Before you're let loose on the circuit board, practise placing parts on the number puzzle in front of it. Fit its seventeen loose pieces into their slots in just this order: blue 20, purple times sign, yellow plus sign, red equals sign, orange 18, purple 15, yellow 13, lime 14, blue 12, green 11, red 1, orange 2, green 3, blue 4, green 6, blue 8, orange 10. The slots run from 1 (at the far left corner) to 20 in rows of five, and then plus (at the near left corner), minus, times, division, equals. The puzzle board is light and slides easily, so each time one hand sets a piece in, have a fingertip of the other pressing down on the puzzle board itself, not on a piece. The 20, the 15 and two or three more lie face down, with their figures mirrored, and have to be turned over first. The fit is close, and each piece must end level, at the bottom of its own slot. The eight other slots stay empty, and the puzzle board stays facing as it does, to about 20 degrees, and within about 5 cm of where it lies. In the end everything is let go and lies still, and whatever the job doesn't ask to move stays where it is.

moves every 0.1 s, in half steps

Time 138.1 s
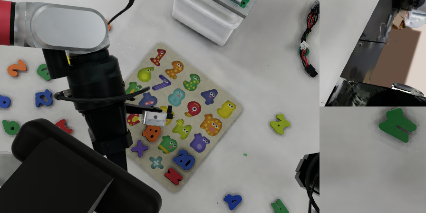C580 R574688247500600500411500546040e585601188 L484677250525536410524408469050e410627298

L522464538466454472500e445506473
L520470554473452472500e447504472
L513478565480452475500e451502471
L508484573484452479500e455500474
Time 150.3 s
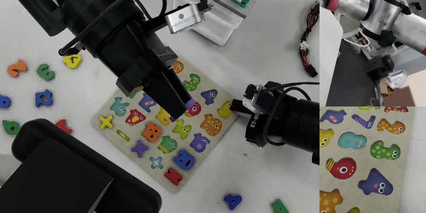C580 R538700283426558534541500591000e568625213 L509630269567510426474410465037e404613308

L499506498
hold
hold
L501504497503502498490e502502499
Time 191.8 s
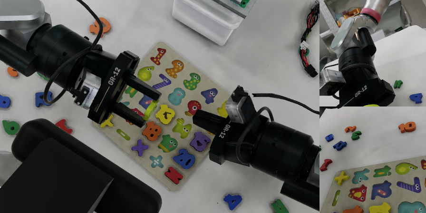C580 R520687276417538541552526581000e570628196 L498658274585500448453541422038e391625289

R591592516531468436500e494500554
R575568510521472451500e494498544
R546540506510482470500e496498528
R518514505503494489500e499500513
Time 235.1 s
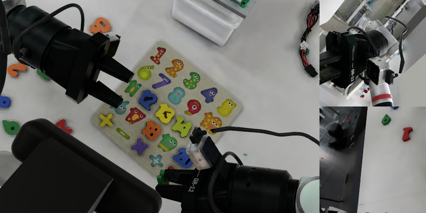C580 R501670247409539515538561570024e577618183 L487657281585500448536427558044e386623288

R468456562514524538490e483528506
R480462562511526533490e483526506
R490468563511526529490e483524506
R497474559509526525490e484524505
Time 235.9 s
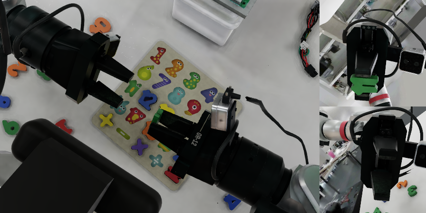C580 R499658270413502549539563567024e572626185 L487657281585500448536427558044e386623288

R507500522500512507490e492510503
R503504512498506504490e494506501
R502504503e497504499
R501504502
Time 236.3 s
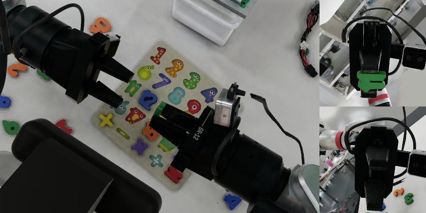C580 R500658272415500552540564565024e571627185 L487657281585500448536427558044e386623288

R500504500
R500504500
R500504500
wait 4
L517502489e508506502
L557502467e528518506
L586498446e544526510
L572492450e539522509
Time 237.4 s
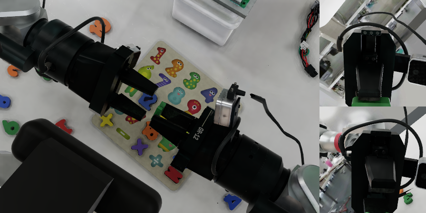C580 R500658272415500552540564565024e571627185 L498658275586501448536427558044e390626289

L533494474e519510504
L509498492
hold
hold
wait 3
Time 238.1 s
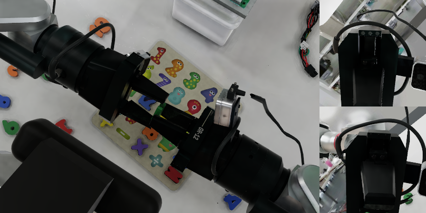C580 R500658272415500552540564565024e571627185 L501657273585501448536427558044e393627289

L499500498498500501477
L499500498498500501477
L500498500500500500488
L500498500500500500489
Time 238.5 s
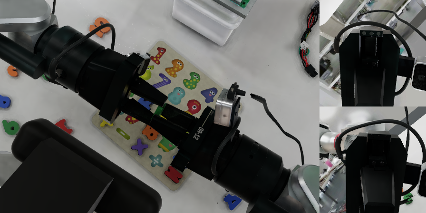C580 R500658272415500552540564565024e571627185 L501657273585501448536427558032e393627289

L500498500500500500489
L500498500499500498489
hold
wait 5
R500500500500500500514
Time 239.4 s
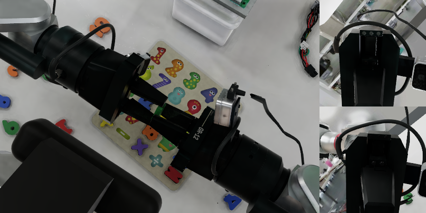C580 R500658272415500552540564565026e571627185 L501657273585500448536427558032e393627289

R500500500500500500508
hold
hold
hold
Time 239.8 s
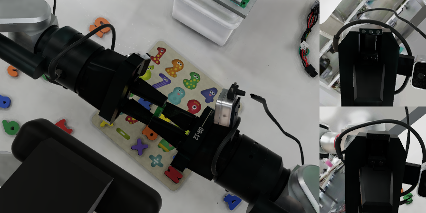C580 R500658272415500552540564565032e571627185 L501657273585500448536427558032e393627289

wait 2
R503500498 L498502501
R505500497 L497502502
R505500497 L495500503
R506498499 L495500503
R506498499 L495502503
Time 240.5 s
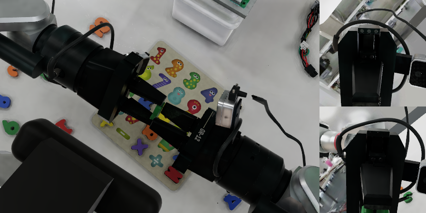C580 R501658271415501552540565565032e571627185 L500657273585500448536427558032e392627289

R506500499 L494502501
R505500497501500502468 L493502504
R506498499501500502468 L493500504
R506498499500500500482 L495500503
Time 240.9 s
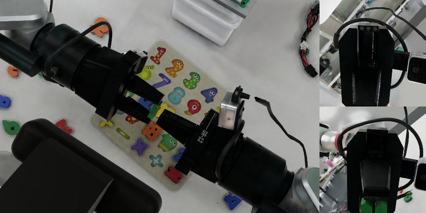C580 R502658271415500552540565565000e571627184 L499657274585500448536427558032e392626289

R506498499 L495502503
R505498497 L495502503
R503496498 L495502503
R502496499 L497500502
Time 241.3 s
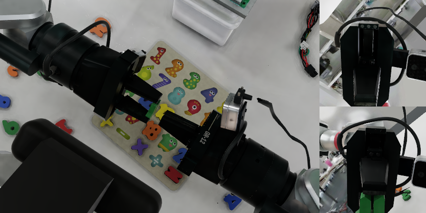C580 R502659271415501552540565565000e571626184 L498657274585500448536427558032e391626289

R502496499
hold
hold
hold
R497502499502500499500e499502498
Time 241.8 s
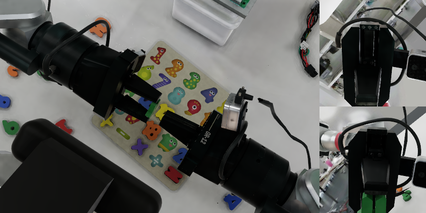C580 R503658270415500552540564565000e571626184 L498657274585500448536427558032e391626289

R493516493504496491500e498502501
R487536487506492480500e498504504
R485552483508490471500e496504505
R483566480509488466500e497506507
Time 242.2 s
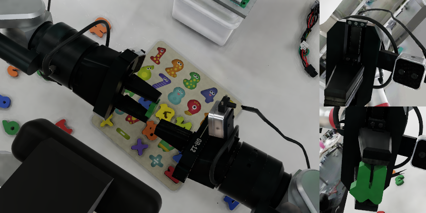C580 R500666267413512547546554571000e571627184 L498657274585500448536427558032e391626289

R486574478511484460500e496506509
R491580478513482457500e496506509
R500580481517482456500e496506509
R503580482517482456500e496506509
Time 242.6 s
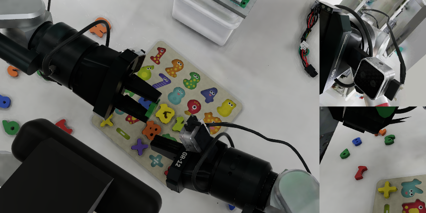C580 R499683262415535539549530582000e570628186 L498657274585500448536427558032e391626289

R508576486518482458500e496506509
R511566488518482461500e496506509
R515558493515486464500e495504508
R512546497514488473500e497504507
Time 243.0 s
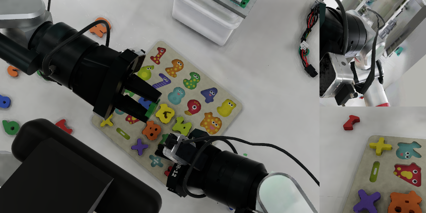C580 R502696260422553534544507589000e569629187 L498657274585500448536427558032e391626289

R509532499511490479500e497504507
R508520502506494487500e498502504
R503508501502498496500e499502503
hold
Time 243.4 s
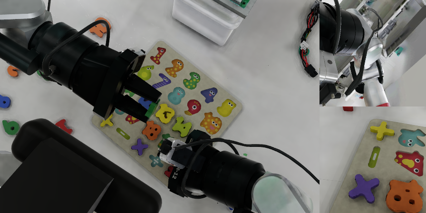C580 R503699260425557534541500591000e569629188 L498657274585500448536427558032e391626289

hold
hold
hold
L500488500
L502476499
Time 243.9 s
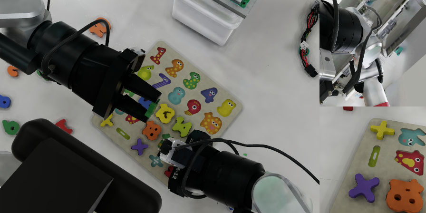C580 R503699260425557534541500591000e569629188 L498656274585500448536427558032e391624290

L495446510511512498490
L488424522519522497490
L488412529527526495490
L485414526526528496490
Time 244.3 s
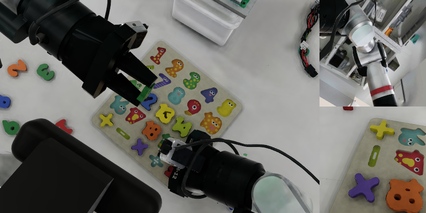C580 R503700260425557534541500591000e569629188 L496640278577505436542420544032e390614299

L485414526526528496490
L486416527528528496490
L493450516519516497490
L501486506508504497490
